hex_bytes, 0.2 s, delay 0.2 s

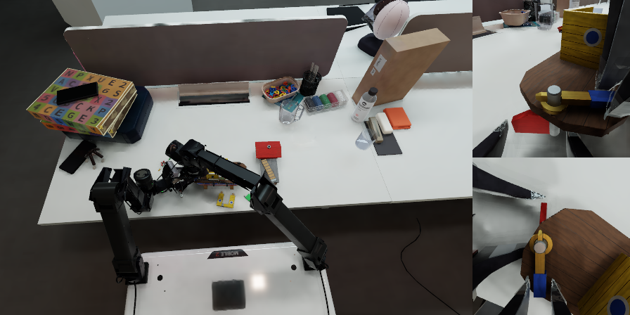R -167 899 433, -10 98 16, 84 0 54, 19. L -204 945 473, 83 19 52, 53 0 -85, 50. Camera 981, -1 87 50, 100 1 0

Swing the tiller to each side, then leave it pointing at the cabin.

800800800800800800CB3805803802800800800715
